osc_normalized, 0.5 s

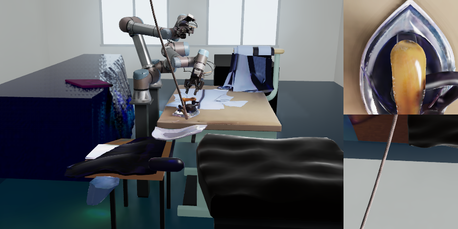R 341 -554 533, 11 -96 -27, 99 11 0, 61. L 389 -562 137, -26 -48 -84, 88 -47 0, 61. Camera 528 -3149 701, -10 96 -27, 99 10 0

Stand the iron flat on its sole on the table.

[0.003, 0.422, 0.444, 0.002, 0.008, 0.202, -0.41, 0.232, 0.435, 0.451, -0.042, 0.014, 0.002, -0.41]
